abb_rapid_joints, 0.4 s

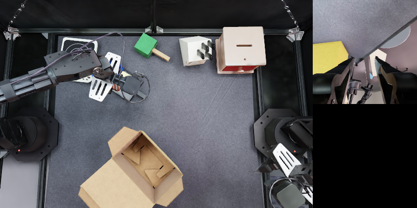R joints 41 -52 44 -5 69 6, -120 -305 230, -28 38 -88, -81 -58 0, 34. L joints 27 4 13 0 73 48, 175 156 128, -1 1 -100, 94 -34 -2, 35. Camera -3 -1 857, 14 0 -99, 0 -100 0
T_ROB_R: MoveAbsJ [41.3,-52.0,43.7,-5.3,68.6,5.7], vmax, fine, tool0;
T_ROB_R: g_MoveTo 33.7;
T_ROB_L: MoveAbsJ [27.5,3.9,13.0,-0.2,73.5,48.4], vmax, fine, tool0;
T_ROB_L: g_MoveTo 34.5;

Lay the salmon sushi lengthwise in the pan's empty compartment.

T_ROB_L: MoveAbsJ [26.6,9.7,13.6,-0.6,66.2,58.5], vmax, fine, tool0;
T_ROB_L: g_MoveTo 0.0;
